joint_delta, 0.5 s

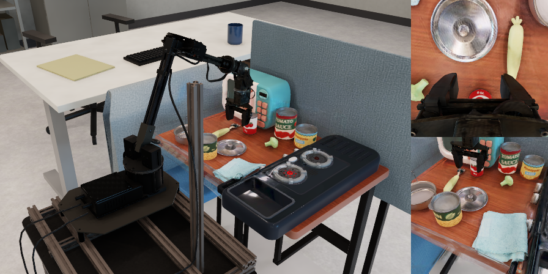R joints 10 26 -2 1 67 1, 372 70 74, -5 0 -100, -14 99 1, 50. Camera -392 -749 635, 54 69 -49, 79 -62 0

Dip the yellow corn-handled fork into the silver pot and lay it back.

R491492501499508485501
